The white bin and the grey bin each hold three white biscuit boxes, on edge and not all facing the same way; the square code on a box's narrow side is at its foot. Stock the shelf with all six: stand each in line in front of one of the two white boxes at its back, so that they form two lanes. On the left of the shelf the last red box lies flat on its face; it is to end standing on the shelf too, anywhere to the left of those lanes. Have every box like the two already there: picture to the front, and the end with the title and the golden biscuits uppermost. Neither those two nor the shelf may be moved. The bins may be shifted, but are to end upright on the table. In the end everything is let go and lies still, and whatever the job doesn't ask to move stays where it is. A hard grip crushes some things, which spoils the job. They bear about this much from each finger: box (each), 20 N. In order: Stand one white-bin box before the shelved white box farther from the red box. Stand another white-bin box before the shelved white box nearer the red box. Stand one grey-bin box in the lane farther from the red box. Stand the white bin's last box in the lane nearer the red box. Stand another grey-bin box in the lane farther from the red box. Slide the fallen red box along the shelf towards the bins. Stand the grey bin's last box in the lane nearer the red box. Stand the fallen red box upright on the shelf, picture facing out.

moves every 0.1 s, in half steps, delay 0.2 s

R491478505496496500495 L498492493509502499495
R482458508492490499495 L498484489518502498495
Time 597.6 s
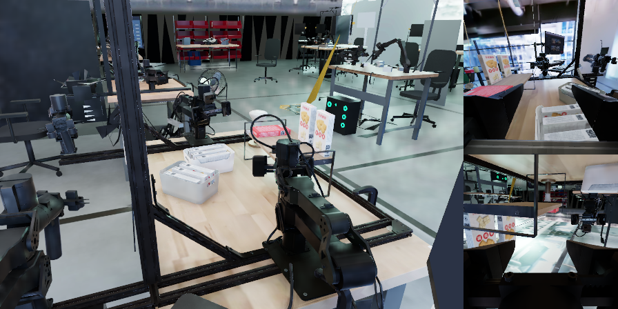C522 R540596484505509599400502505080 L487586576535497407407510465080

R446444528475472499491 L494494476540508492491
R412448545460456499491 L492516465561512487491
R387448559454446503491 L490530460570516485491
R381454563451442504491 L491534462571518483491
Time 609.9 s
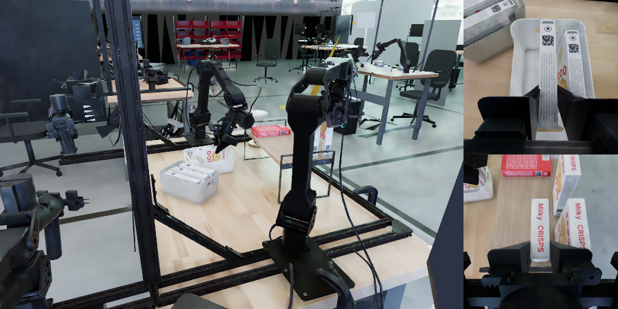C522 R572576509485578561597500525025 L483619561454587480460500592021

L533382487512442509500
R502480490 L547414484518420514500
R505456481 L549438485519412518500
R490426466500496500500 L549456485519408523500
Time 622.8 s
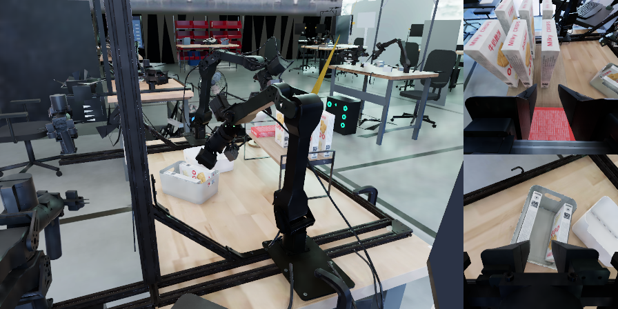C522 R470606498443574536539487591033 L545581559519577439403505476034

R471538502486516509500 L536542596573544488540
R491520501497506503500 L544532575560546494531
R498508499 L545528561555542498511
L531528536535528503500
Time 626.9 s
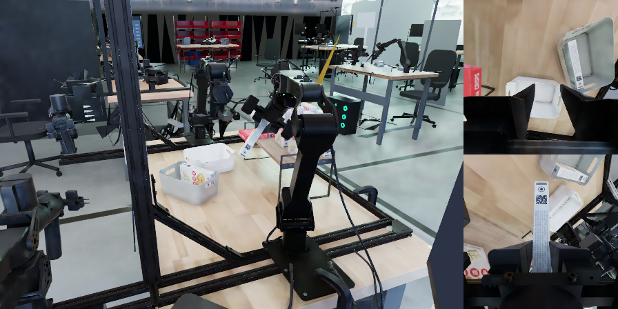C522 R528576500470571564410457505021 L482601531497600494423494437038

R542486502518482471500 L435562440507458505500
R519494501508492486500 L462554466507474503500
R506498500502496494500 L479542481506486500500
L494522493
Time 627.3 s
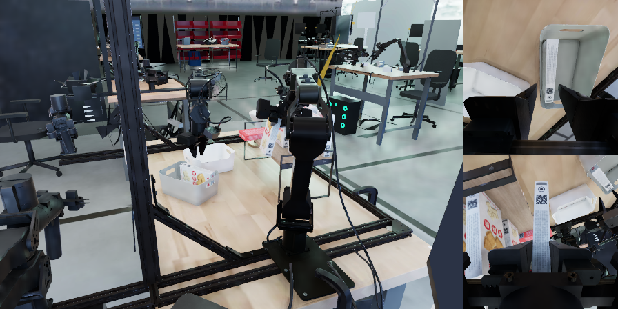C522 R538574500476568569403479487021 L468614519495600498446496416035

L499508497
hold
hold
R521498502507492488500 L500514494499506502500
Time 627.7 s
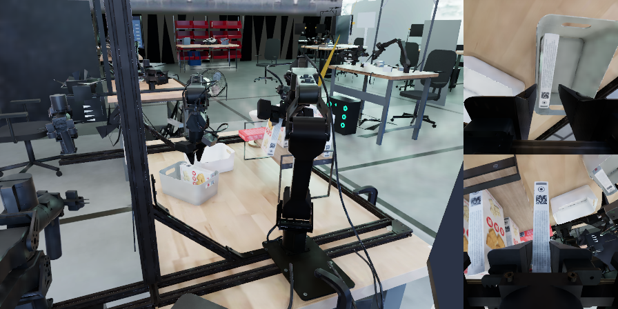C522 R538574500476568569403478487022 L468617518495600500447497415035

R540498503511484472500 L501530487501510503500
R548510504512482468500 L500546489506508502500
R543522506511484472500 L500554496508504501500
R526532504503492486500 L500544500508500501495
R508530501500496496500 L500536500506500500495
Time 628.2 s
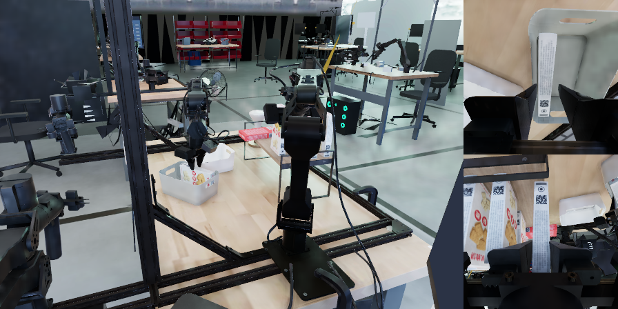C522 R546576501481567572403498476022 L468624517494600502443498418035

R500518500500500500514 L500520500504500501491
R498508499500500500512 L500508500502500501491
R500500500500500500508 L498500499500500500491
L500500500500500500491
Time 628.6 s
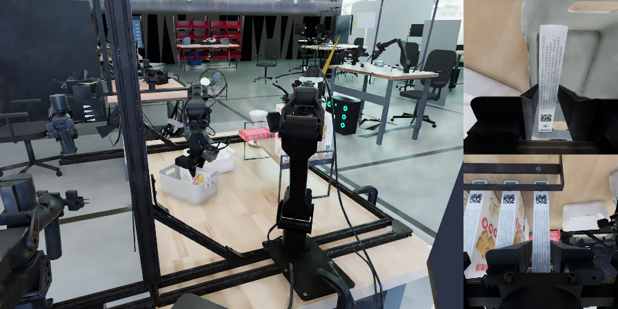C522 R547580501481567571403500474029 L468629517493600505443501418026

L500500500500500500491
L500500500500500500491
L500500500500500500506
hold
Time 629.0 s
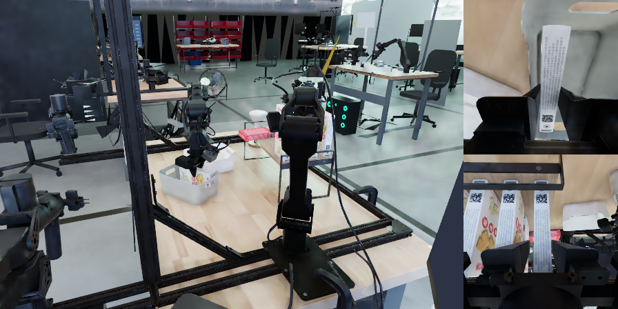C522 R547579501481567572403500474033 L468629517493600505443501418022

hold
R503480488
R504462478
R509438467 L500478500496500500500
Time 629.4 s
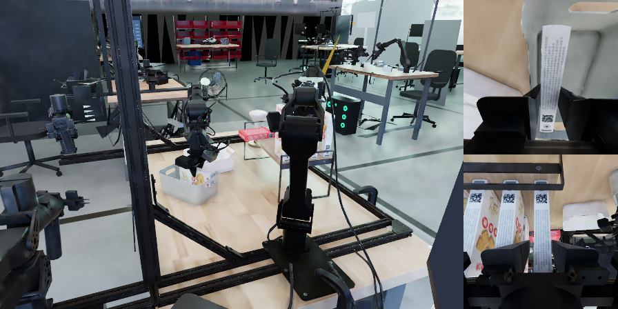C522 R547579500481567571403500474033 L468629517493600505443501418022

R510426459 L500456500490500498500
R509438465 L501416498481500499500
R505458476 L500388500475500499500
R502482490 L519378505460504497500
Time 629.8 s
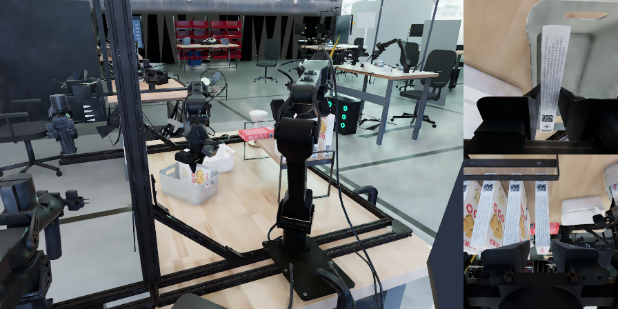C522 R549566493481567572403500475033 L468621517494600499443496418022

R501494496 L538384508450508496500
L569420516440514489500
L589448524434518483500
L607468529433516474500
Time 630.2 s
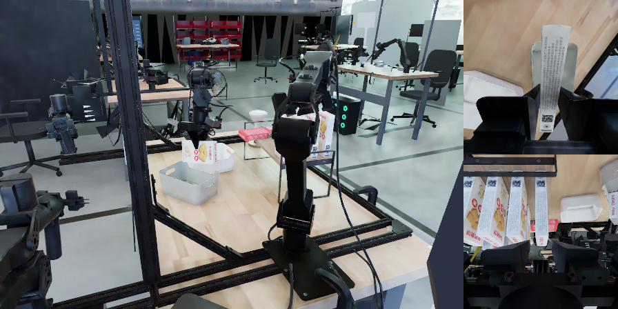C522 R550563492481567572403500475033 L475598519496595468438472426022

L611468530433514469500
L612466531435512464500
L616464533439510459500
L617460531444508452500
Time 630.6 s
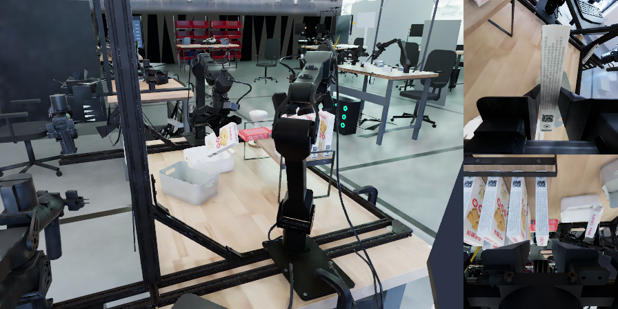C522 R550563492481567572403500475033 L497592524507569428424457451022

L615460530448508447500
L599464528458506449500
L583468524467506453500
L554480515479504466500
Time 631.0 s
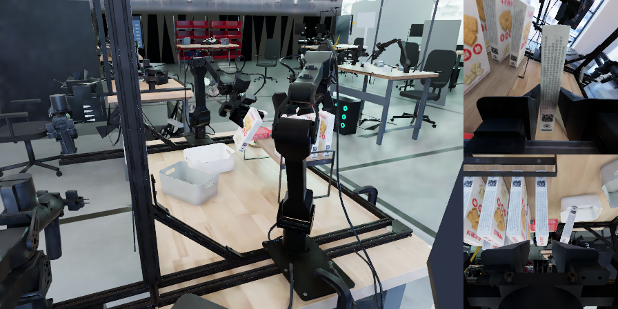C522 R549563492481567572403500474033 L521584530521534408410471468022

L539488511486502475500
L518494503494500489500
L506500500
hold
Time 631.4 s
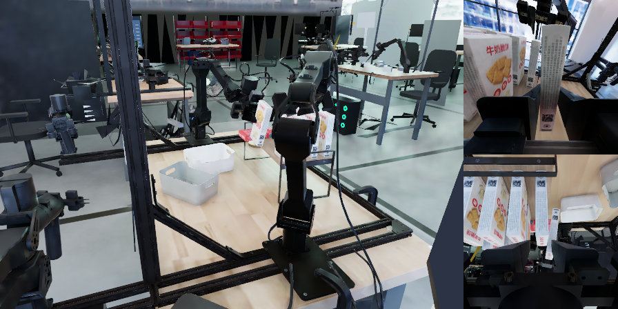C522 R549563492481567572403500474033 L529581533524520405405485473022

hold
hold
R490494503505494493500 L517496505494502487500
R481488505508486486500 L537494510488502476500
R459492523518472471500 L546506514489500474500
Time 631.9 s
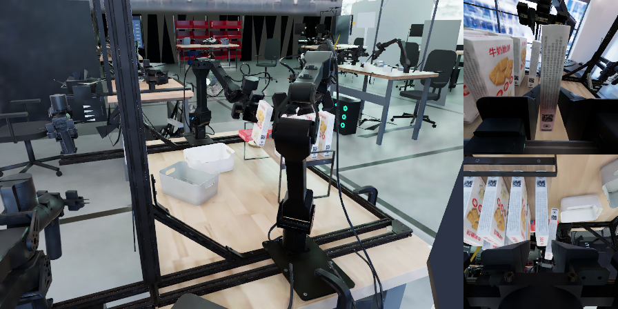C522 R549563492481567572404501473033 L530581533524519405405486473022

R440498537524462460500 L542518512490500477500
R431506550533460453500 L523528507494502487500
R431512557539462449500 L506530502
R431528566545470447510 L498518499500500500514
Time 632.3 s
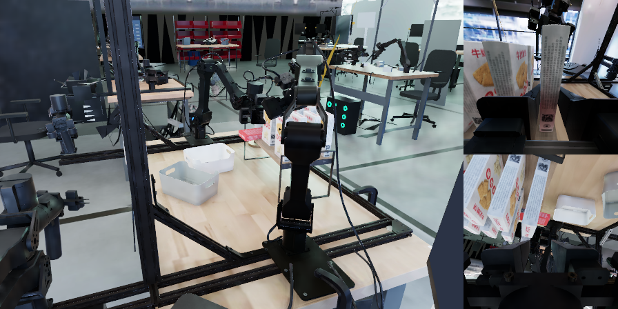C522 R538563498479560577416529454033 L538583535526508404403500474022

R436540571547476445510 L500508500502500501513
R443558579550490444506 L500500500502500501509
R453568582552500445500 L500498500
R460580585548514444500 L496486520
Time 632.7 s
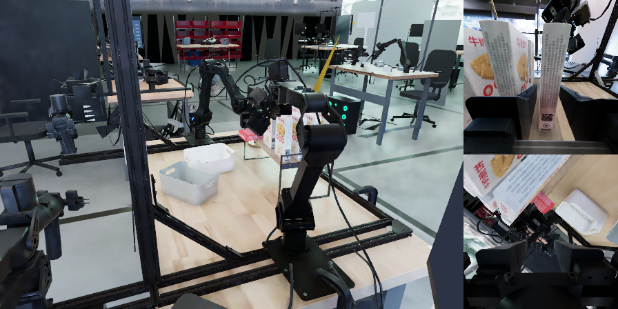C522 R525571513483541590445572457043 L538586535525509404403499475034

R466586586545524445500 L492472538
R474588584536536447500 L476452572499496497500
R481586583530544451500 L462438597499490497500
R489572577518544460500 L431456606498480495500
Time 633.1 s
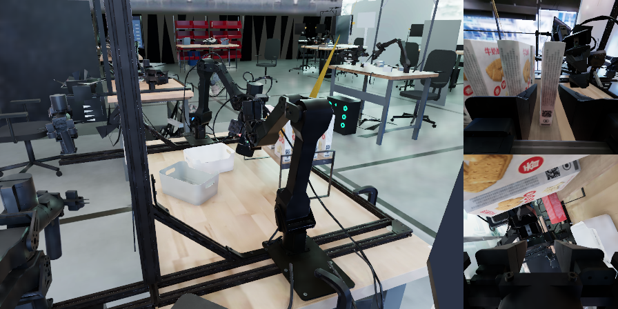C522 R518589531507514599476596488043 L536580542526508404403500474035

R496556569512542470500 L407480601498474493500
R502534555505526483500 L394490596499476497500
R506518541501514492500 L393484593502480501500
R506504522 L390480590503488503500
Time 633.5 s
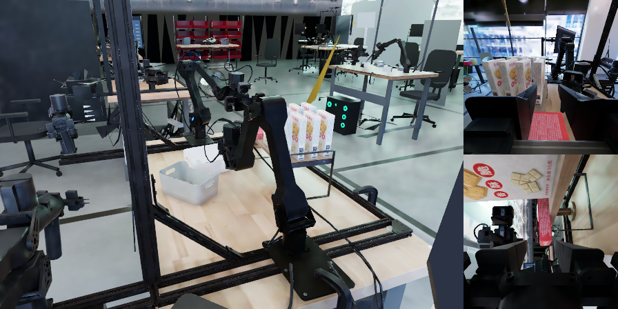C522 R517601544535500594498600501043 L519572563540505409409504460035

R502500507 L389478587507492505500
L400476575507496505500
L414474567505500504500
L440480549
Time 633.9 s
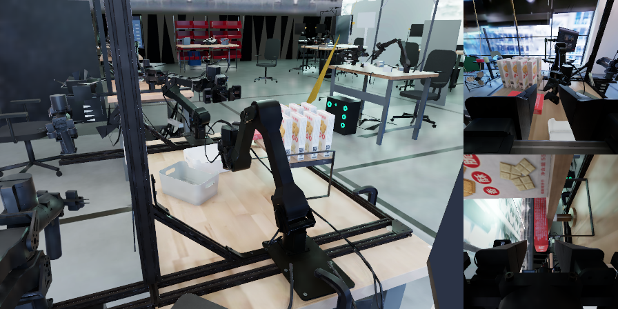C522 R518602547536500593499600501043 L499568578545508411411503455035

L461488534
L483494517
L495498507
hold
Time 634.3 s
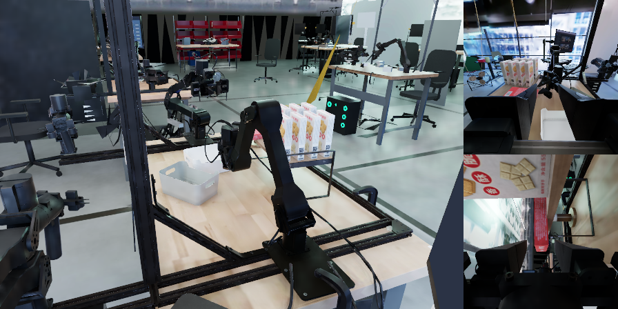C522 R518602547536500593499600501043 L487563588545508411411503455035

hold
hold
hold
hold
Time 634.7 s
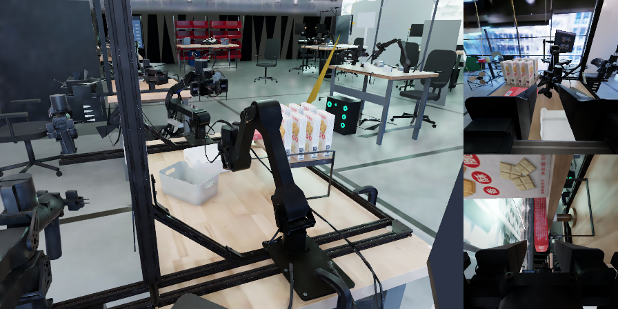C522 R518602547536500593499600501043 L487563588545508411411503455035

hold
R505500515
R511498528
R518498541
R518496548
R516496541503500499495
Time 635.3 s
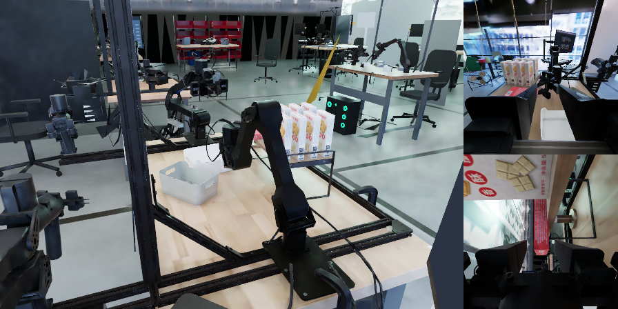C522 R520602552537500593499600501043 L487563588545508411411503455035

R511498532503500499495
R506498517500500500491
R502494507500500500491
R500496500500500500491
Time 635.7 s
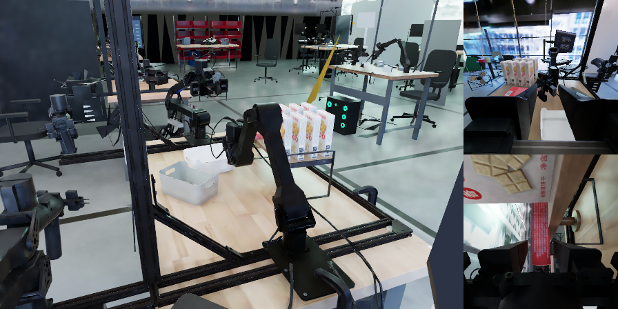C522 R523601558537499593499600501037 L487563588545508411411503455035

R500496500500500500491
R500496500500500500491
R500498500500500500491
R500498500502500501491
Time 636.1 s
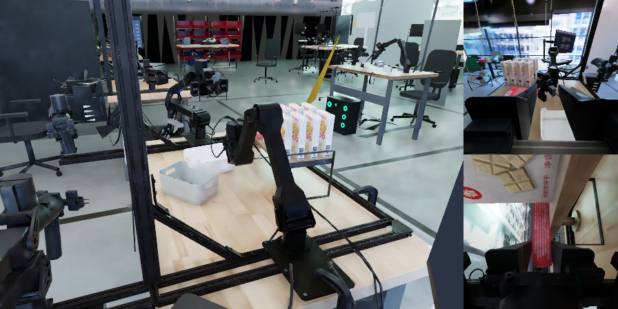C522 R523601558537500593499600500023 L487563588545508411411503455035

R500498500502500501491
R500474500500498500491
R498448499499498502495
R486410497491486529495
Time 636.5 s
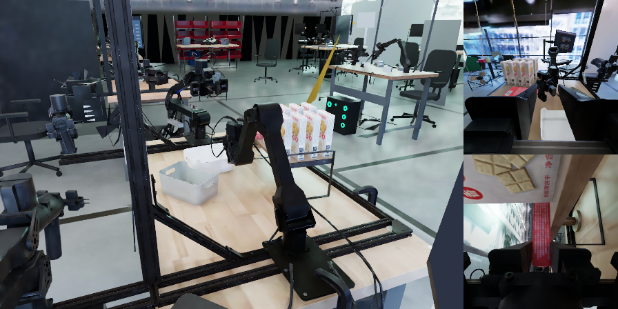C522 R523600558537500593499600501020 L487563588545508411411503455035

R474388494483474554495
R476392495477470575506
R484408496472474582500
R500426500468484582500
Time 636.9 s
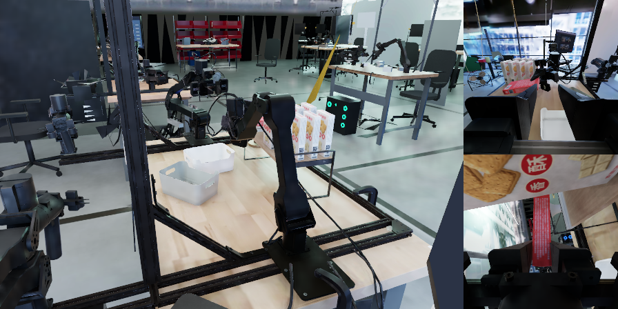C522 R519580558521518596469594489021 L487563588545508411411503455035

R514438503465492583500
R530458516465502583500
R539470526463510582500
R543488532465516572500
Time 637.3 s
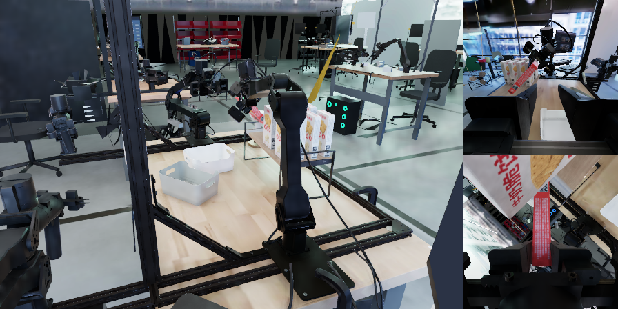C522 R521567559497545589424557469021 L487563588545508411411503455035

R543500532467518562500
R533510526475514542500
R525518518481510527500
R513514511491504512500
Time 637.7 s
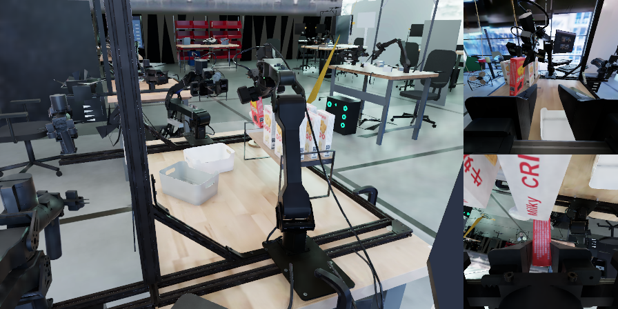C522 R529566565485560578404511473021 L487563588545508411411503455035

R504504506
hold
hold
hold
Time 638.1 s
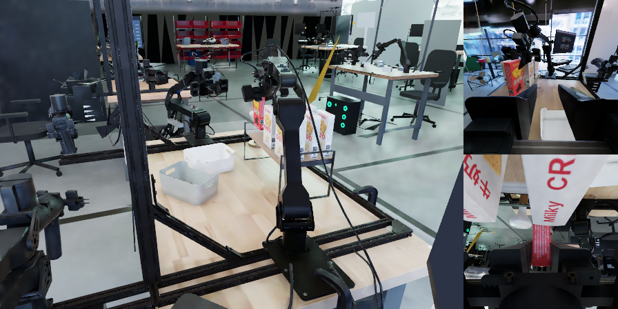C522 R531568566484563576404506474021 L487563588545508411411503455035

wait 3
R506518502499500504500
R510532502495500507500
R510536502496502505500
R504532501
R499518502500500500514
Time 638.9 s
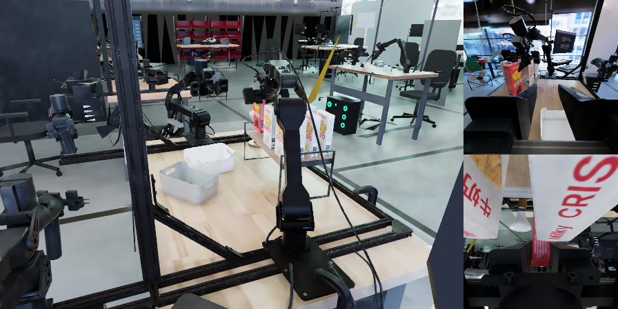C522 R533573566482564575403502475021 L487563588545508411411503455035

R502506501500500500513
R503498499500500500509
hold
hold
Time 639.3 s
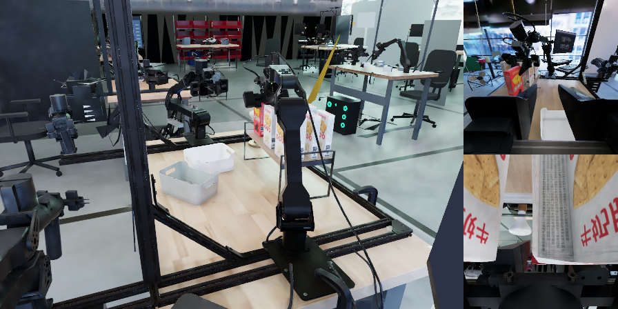C522 R532575567482563575403502475033 L487563588545508411411503455035

hold
R501476486
R505454472
R509420461510500502500
R509400456518500503500
R511420461515502500500
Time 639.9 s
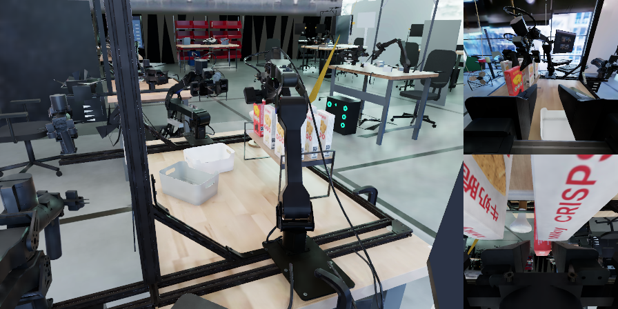C522 R533566562482562576403502475033 L487563588545508411411503455035

R510450469509504499500
R507480483
R504496495
hold
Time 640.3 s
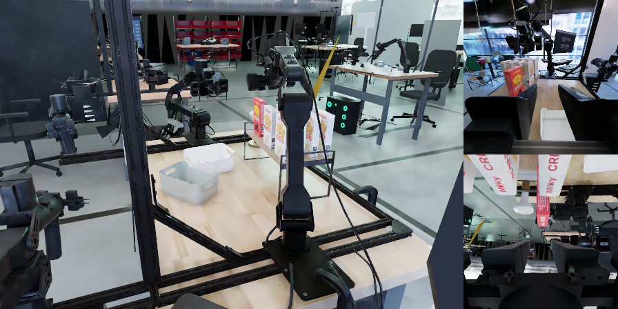C522 R534554556482555582403504476033 L487563588545508411411503455035

hold
hold
hold
hold
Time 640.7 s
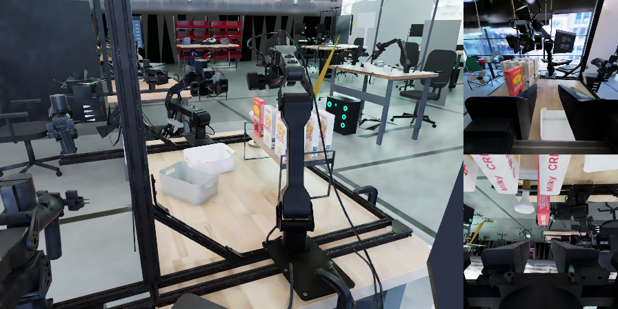C522 R534554556482555582403504476033 L487563588545508411411503455035

hold
hold
hold
hold
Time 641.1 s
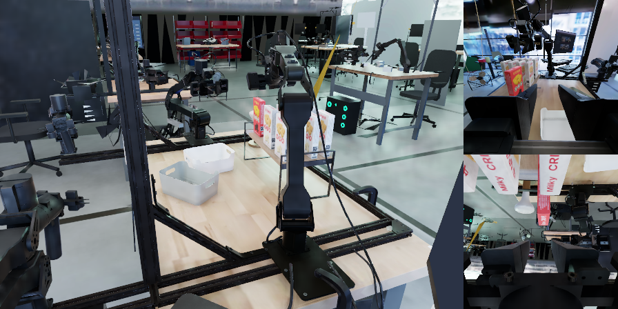C522 R535554556482555582403504476033 L487563588545508411411503455035

hold
hold
hold
hold
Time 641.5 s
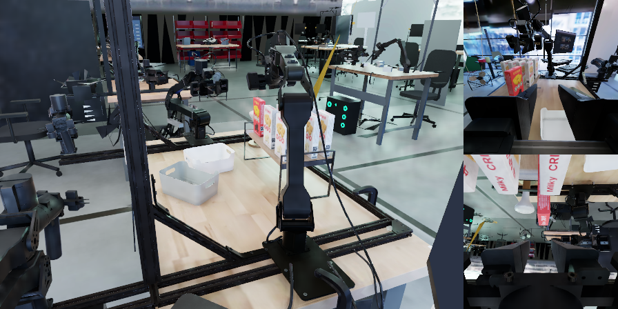C522 R535554556482555582403504476033 L487563588545508411411503455035

done
